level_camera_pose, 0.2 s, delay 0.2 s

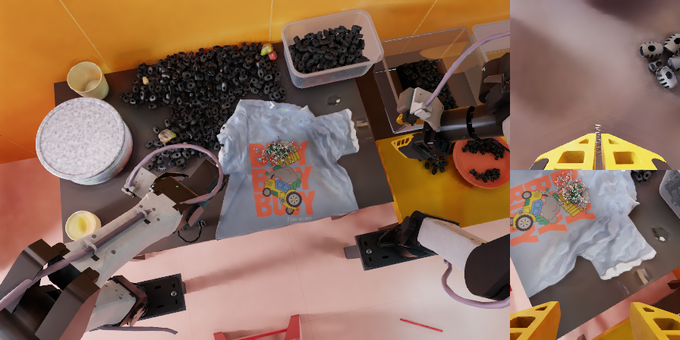R 292 650 260, -60 78 18, 30 1 95, 46. L -217 785 152, -50 81 30, 51 0 86, 2. Camera 834, 0 96 27, 100 0 0
R573662315440578518530501595046 L446696288450581530551500586002

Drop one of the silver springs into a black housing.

R573662315440578518530502595046 L453695286478595520569501572000
